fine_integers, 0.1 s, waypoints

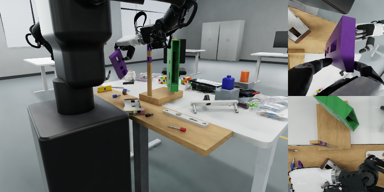R 218 61 253, -2 55 -83, -42 75 51, 14, tips -3 119 202, -4 154 207, -13 120 143, -34 125 145, -52 130 146. L 215 210 185, 67 -53 52, 25 -50 -83, 24, tips 11 113 206, 12 158 210, 20 120 144, 41 126 145, 59 131 145. Camera -231 -769 348, 55 78 -30, 81 -58 -1
21775,6092,25337,-6355,28446,8629,1428,-305,11873,20231,-378,15395,20748,-1274,12022,14334,-3385,12469,14471,-5184,13038,14608,21509,20956,18468,-7114,11030,-22034,2438,1070,11276,20573,1218,15790,21010,2024,11965,14400,4060,12558,14503,5851,13077,14548

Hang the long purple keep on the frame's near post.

21770,10393,27837,-5522,27676,10355,0,-304,11791,20254,-379,15436,20768,-1274,12022,14334,-3385,12470,14470,-5184,13038,14608,20371,20048,19468,-8576,9643,-22577,3056,1071,11328,20561,1217,15745,20991,2023,11966,14396,4060,12558,14503,5851,13077,14547
